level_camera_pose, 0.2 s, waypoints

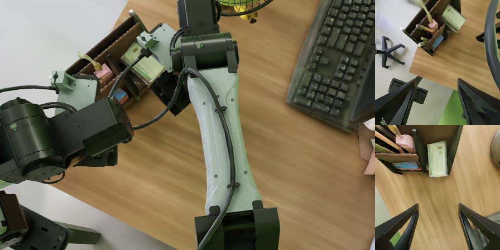R -14 794 294, -23 95 19, 70 2 72, 76. L -165 731 177, 2 94 33, 100 0 -5, 77. Camera 947, 0 97 26, 100 0 0
R496698324477595519570502572076 L459683294502594533600500495077

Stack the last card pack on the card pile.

R496696323475595521568502573077
